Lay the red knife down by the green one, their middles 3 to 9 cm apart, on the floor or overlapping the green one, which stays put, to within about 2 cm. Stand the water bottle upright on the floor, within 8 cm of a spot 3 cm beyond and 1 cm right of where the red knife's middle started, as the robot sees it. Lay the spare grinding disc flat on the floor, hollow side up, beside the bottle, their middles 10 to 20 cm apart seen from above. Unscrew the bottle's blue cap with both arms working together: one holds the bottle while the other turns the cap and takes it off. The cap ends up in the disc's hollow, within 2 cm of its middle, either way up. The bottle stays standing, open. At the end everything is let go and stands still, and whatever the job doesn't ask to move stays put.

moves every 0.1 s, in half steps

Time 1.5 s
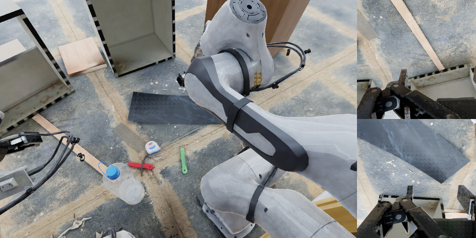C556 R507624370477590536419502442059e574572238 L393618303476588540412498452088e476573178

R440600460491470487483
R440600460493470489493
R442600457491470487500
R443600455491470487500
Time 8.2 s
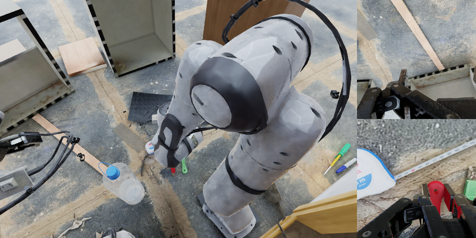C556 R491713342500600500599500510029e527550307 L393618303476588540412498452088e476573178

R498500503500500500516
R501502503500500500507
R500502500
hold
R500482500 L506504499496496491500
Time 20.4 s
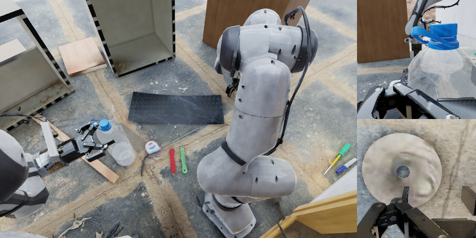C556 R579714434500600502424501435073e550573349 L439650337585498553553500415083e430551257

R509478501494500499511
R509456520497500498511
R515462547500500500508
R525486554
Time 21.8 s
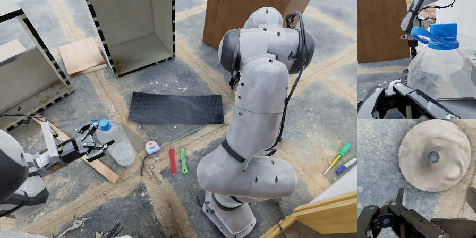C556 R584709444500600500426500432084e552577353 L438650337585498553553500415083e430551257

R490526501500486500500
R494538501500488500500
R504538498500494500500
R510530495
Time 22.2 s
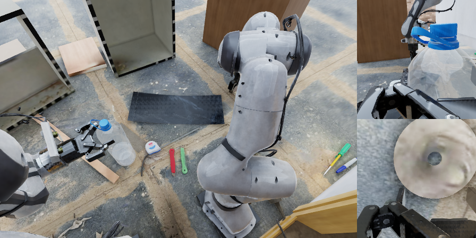C556 R584716444500600500431500428084e553580354 L438650337585498553553500415083e430551257

R513510491
R514502490
R507500493
R503500495
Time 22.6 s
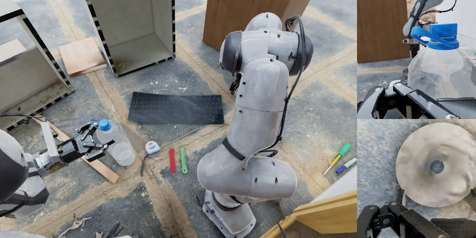C556 R586717442500600500431500428084e554580354 L438650337585498553553500415083e430551257

R501500498500500500489
R502500497500500500489
R502500497500500500489
hold
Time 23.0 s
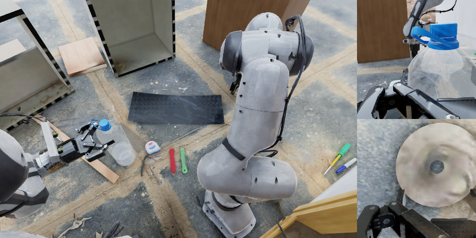C556 R586717442500600500431500428083e554579354 L438650337585498553553500415083e430551257

hold
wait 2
R500480500
R500460500
R485420483
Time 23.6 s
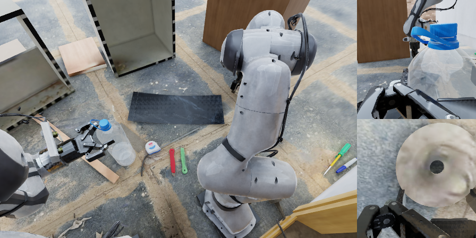C556 R586711442500600500431500428083e554576351 L438650337585498553553500415083e430551257

R471398468498504499490
R435430434499512497490
R413476410499516497490
R402512396501518498490
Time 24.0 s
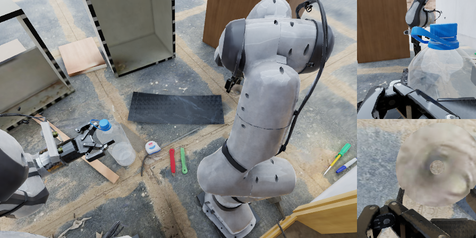C556 R572701427500600499425499434083e548563338 L438650337585498553553500415083e430551257

R408504402503518499490
R411492404501516498490
R408496402501516498490
R405500403501518498490
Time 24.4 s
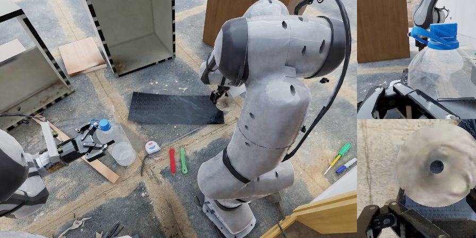C556 R552701407500600500417499444083e543554324 L438650337585498553553500415083e430551257

R407498404501518498490
R408496405501518498490
R406496406501516498490
R407498404500516500490
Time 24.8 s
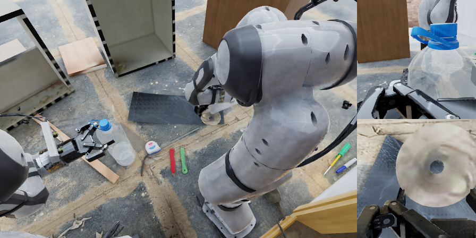C556 R533701387500600499411500454083e541549311 L438650337585498553553500415083e430551257

R406496406500518500490
R406498406503518499490
R404498405503518499490
R404498405501518498490
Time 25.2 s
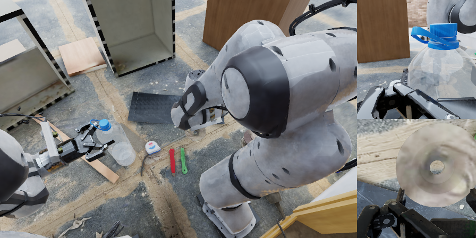C556 R513701366500600500406500466083e541547299 L438650337585498553553500415083e430551257

R403496406500518500490
R401498405500518500490
R403498402500518500490
R402498403502516501490
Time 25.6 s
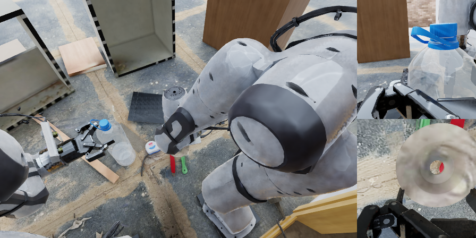C556 R494700346501600500403501478084e539546290 L438650337585498553553500415083e430551257

R401498405502516501490
R404506405499518502490
R403510406499518502490
R434546440499512502490
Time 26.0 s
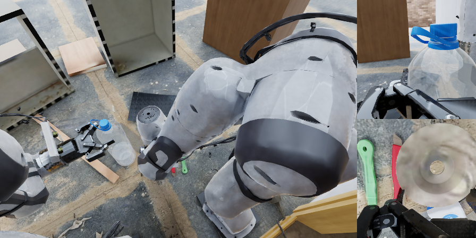C556 R476702327500600500401500489084e534547290 L438650337585498553553500415083e430551257

R466576472
R494576501
R491550506
R491522506
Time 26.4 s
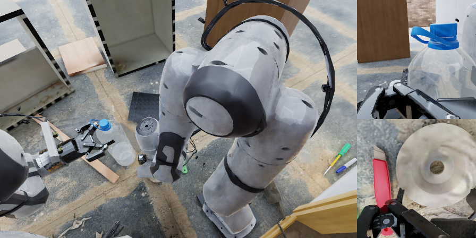C556 R474715326500600500400500490084e522551306 L438650337585498553553500415083e430551257

R493516500
R496512500500502500514
R497506505500502500505
R496502502500500500505
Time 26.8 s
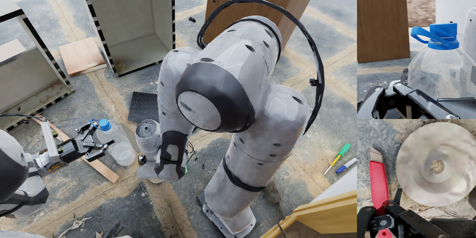C556 R474716326500600500400500491088e520552309 L438650337585498553553500415083e430551257

R496502502
R497502501
R496502502
R497502501
R497502501
R496502502
R496502502
R496502502
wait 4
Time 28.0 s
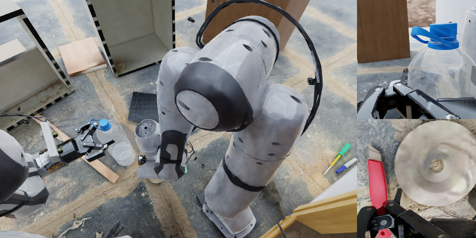C556 R473717326500600500400500490088e520552308 L438650337585498553553500415083e430551257

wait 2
R499484502
R499468506
R503426507501496498461
R506400501501492498461
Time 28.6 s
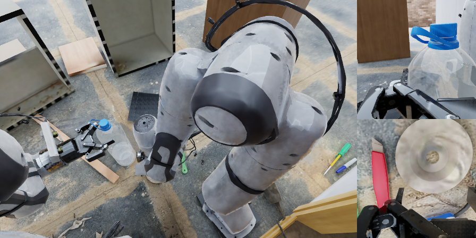C556 R473709328500600501401500489080e528550298 L438650337585498553553500415083e430551257

R505368492498480499464e624478313
R503346488498470499474e651498319
R505346489497468501485
R507366497498470499495
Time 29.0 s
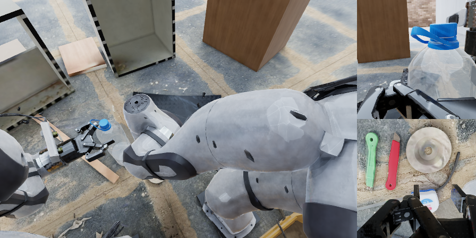C556 R472680326499600501405500469048e553550268 L438650337585498553553500415083e430551257

R506372501497468498500
R504366498499468497500
R506364494498470499500
R505368496498470499500
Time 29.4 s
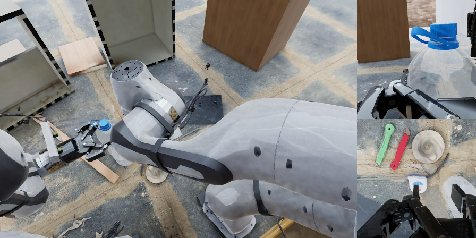C556 R473652326500600501414500448048e567556258 L438650337585498553553500415083e430551257

R494370499498468499500
R483370501498468499500
R445396508498474499500
R413418519499480497500
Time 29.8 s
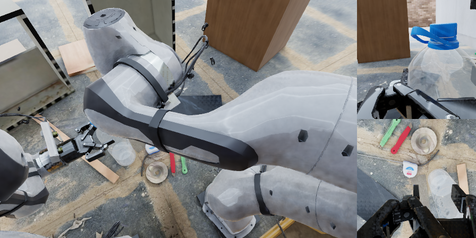C556 R465628328499600501427500432048e567555262 L438650337585498553553500415083e430551257

R380464526499488497500
R376486529499494497500
R395502524
R410504519
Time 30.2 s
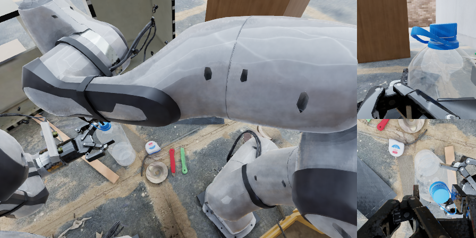C556 R442625333500600500430500429048e549547276 L438650337585498553553500415083e430551257

R443500512
R464498505
R490498501
hold
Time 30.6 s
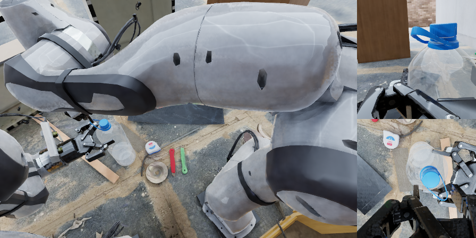C556 R435625335500600501430500429048e543547281 L438650337585498553553500415083e430551257

hold
hold
hold
hold
hold
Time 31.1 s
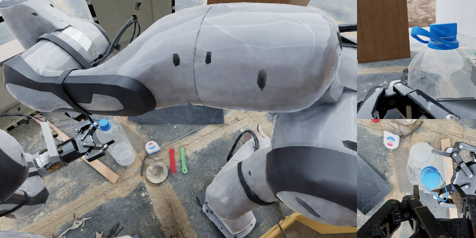C556 R435625335500600501430501429048e543547281 L438650337585498553553500415083e430551257

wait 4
R498518499
R498536499
R497548501
R497544501
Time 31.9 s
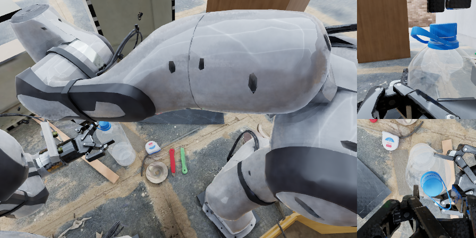C556 R436632334501600500430501429048e542547281 L438650337585498553553500415083e430551257

R497530501
R497524501
R497514501499500502460
R497508501500500500460
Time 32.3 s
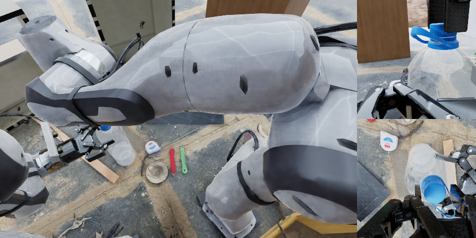C556 R436636334500600500430500429039e542547282 L438650337585498553553500415083e430551257

R497502501500500500460
R497500501500500500466
R496500500500500500471
R496500500500500500471
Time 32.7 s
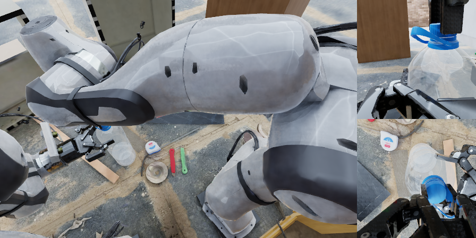C556 R436636334500600500430500429030e542547282 L438650337585498553553500415083e429551257

R497500501500500500471
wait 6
R497500501500484500490
R498500499500468500490
R498500499500452500490
R498500499500442500490
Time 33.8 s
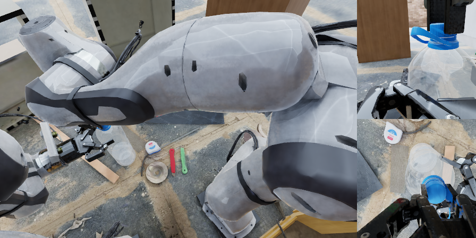C556 R436636334501600501452501412030e542547282 L438650337584498553553500416083e429551257

R498500499497434501490
R498500499497428501490
R498500499499426502490
R498498499500426500490
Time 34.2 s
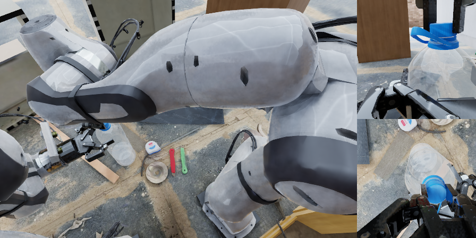C556 R436636335501600500504500400030e542546284 L438650337584498553553500416083e429551257

R499498497500426500490
R499498497499426502490
R499498497497430501490
R499500497497434501490
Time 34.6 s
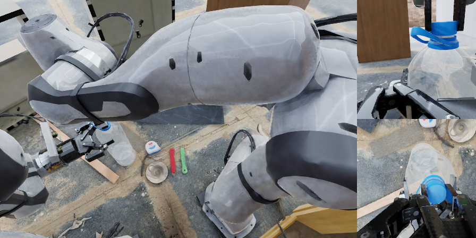C556 R436636335500600500554500416030e543546285 L438650337584498553553500416083e429551257

R499498497500448500490
R499496497500458500490
R500492496500460500490
R500490496497460501490
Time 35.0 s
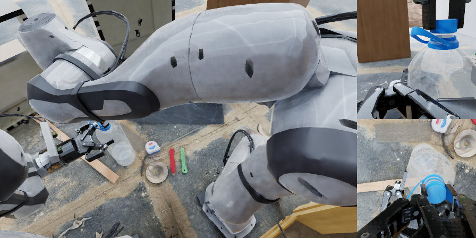C556 R436635335501600501579500439030e543546285 L438650337584498553553500415083e429551257

R500480496497466501490
R499470497499472502490
R500456496500484500490
R507450497
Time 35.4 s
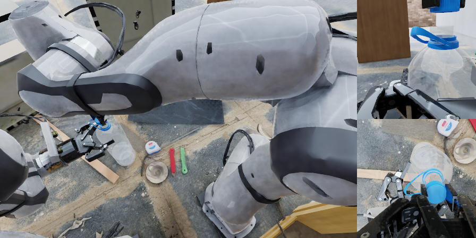C556 R435629334500600500588500452030e544546285 L438650337585498553553500415083e429551257

R506466499
R504488500
R504506500
R502504501
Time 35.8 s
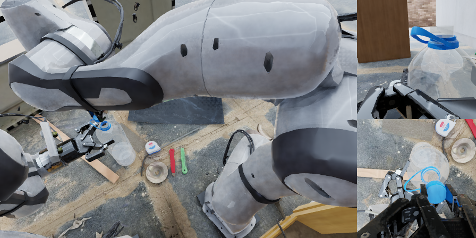C556 R435626334500600500588500452030e545546285 L438650337585498553553500415083e429551257

hold
hold
R519500493
R535500486
R575498467
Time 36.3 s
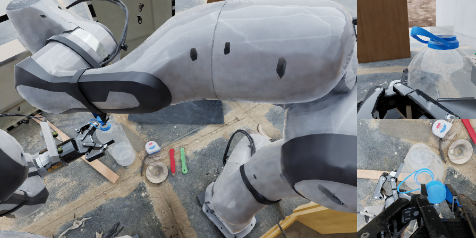C556 R440626333501600501588500452030e550547282 L438650337585498553553500415083e429551257

R602498453
R622504444
R619510445
R606542451
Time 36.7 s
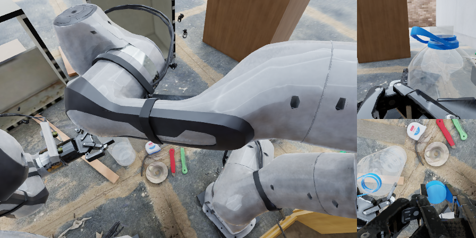C556 R463627322501600501588500452030e570553271 L438650337585498553553500415083e429551257

R594570455
R560606472
R533620485
R508630495
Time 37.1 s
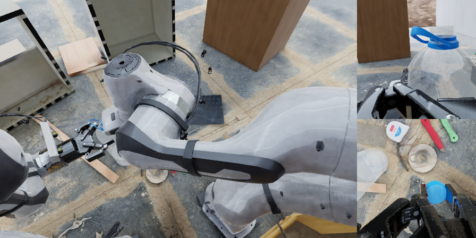C556 R475648317501600501588500452030e580559266 L438650337585498553553500415083e429551257

R501630498
R496628500
R497630501
R496630500
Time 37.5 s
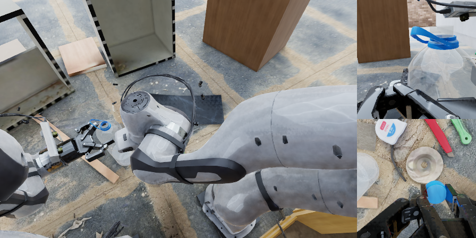C556 R475675317501600500588500453030e569552273 L438650337585498553553500415083e429551257

R497630498
R496626500
R497622501
R497598501
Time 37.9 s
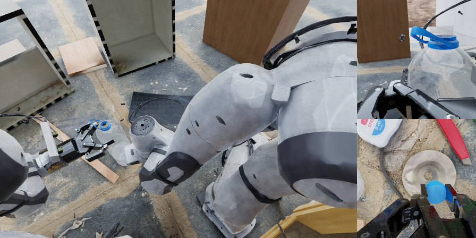C556 R475700317501600500588500453030e543547286 L438650337585498553553500415083e429551257

R498578503
R496548502
R499536502
R500524500
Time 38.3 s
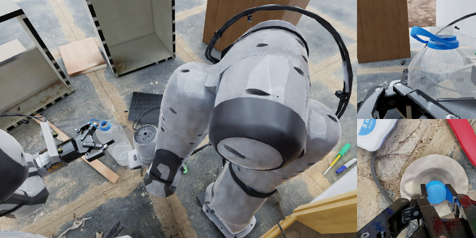C556 R475710317500600500588500453030e527548295 L438650337585498553553500415083e429551257

R500520500
R500512500
R499504502
hold
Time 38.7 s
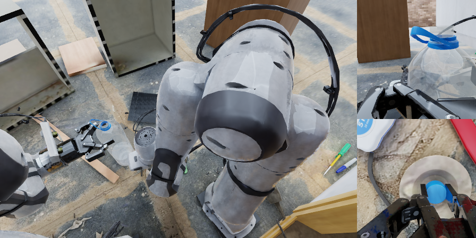C556 R475712317500600500588500452030e523549298 L438650337585498553553500415083e429551257

hold
hold
hold
R502498501498500499514 L502502501500500500514
R502498501498500499509 L502502501500498500505
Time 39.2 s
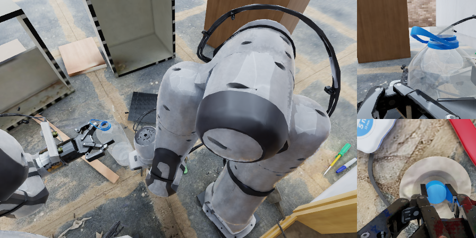C556 R475712317501600500588499452034e525549297 L438650337584498553553501415085e429552258

R500484500498500499509 L498516499500498500505
R498472499 L496528495
R500454500500500500540 L491546492
R503448499500500500540 L486562492
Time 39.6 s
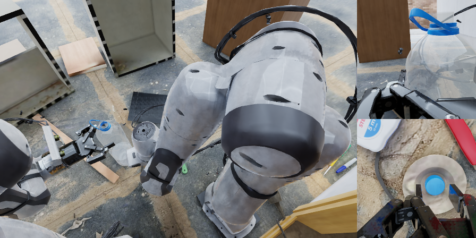C556 R474706318501600500588499452047e533547291 L437655336584496554554501416088e427554263

R507436504500500500540 L485572490
R507426507500500500536 L485576490
R508420510500500500527 L489544491
R509422508498500499517 L484540492
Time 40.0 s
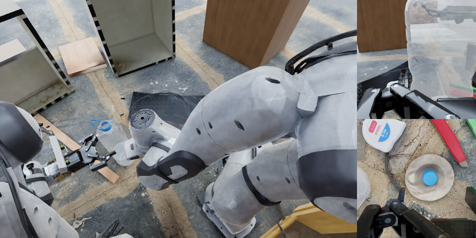C556 R476691319501600500588500452085e552547280 L434670335584499554554501416088e420562274

R507424511498500499507 L469530478
R506424513 L452522468
R506428513 L440512460
R508432510 L444512461
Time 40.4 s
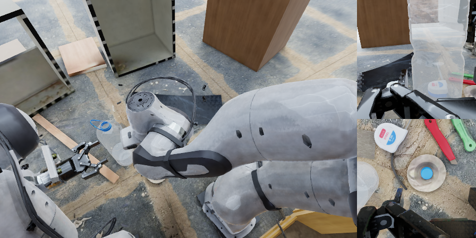C556 R477675322501600500588499452088e567551272 L424677329584499555555501416088e413569278

R506452509 L465508473
R505470508 L477502483
R502492504 L491492492
L499488494
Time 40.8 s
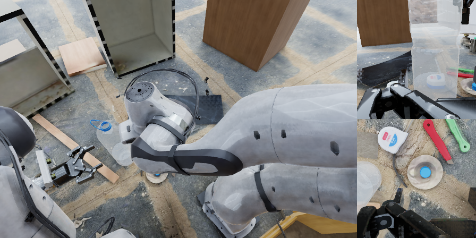C556 R477670323501600499588499452088e571553269 L420679326584499554554501416088e410572279

L500488496
L500488496
L500488496
L499488497
L499488497
L499488497
L500488496
L500488496
L501492498
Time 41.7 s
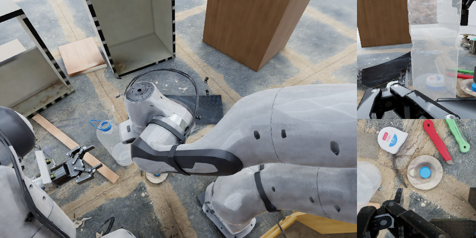C556 R477670323501600500588499452088e571553269 L420679326584498554554501416088e410572279

L501492498
L501492498
L501492498
L501492498
L501492498
L500494500
hold
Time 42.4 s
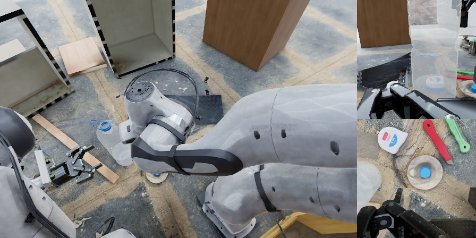C556 R477670323501600500588499452088e571553269 L420678326584498554554500416088e410571278

hold
hold
hold
hold
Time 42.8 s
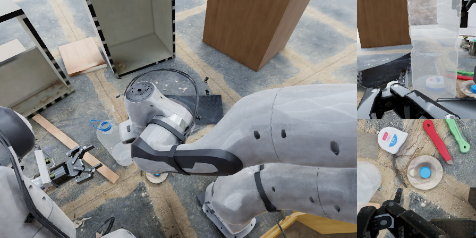C556 R477670323501600500588499452088e571553269 L420678326584498554554500416088e410571278

hold
hold
hold
hold
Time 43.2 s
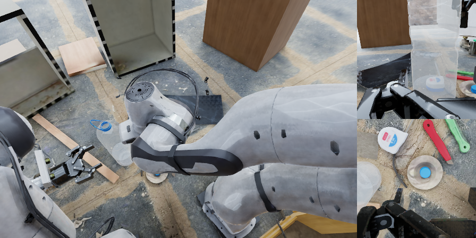C556 R477670323501600500588499452088e571553269 L420678326584498554554500416088e410571278

hold
hold
hold
hold
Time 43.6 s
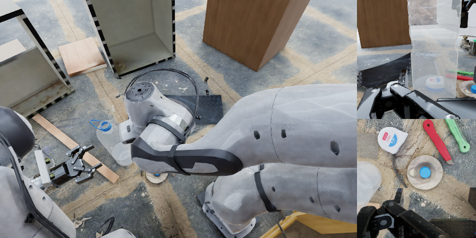C556 R477670323501600500588499452088e571553269 L420678326584498554554500416088e410571278

done
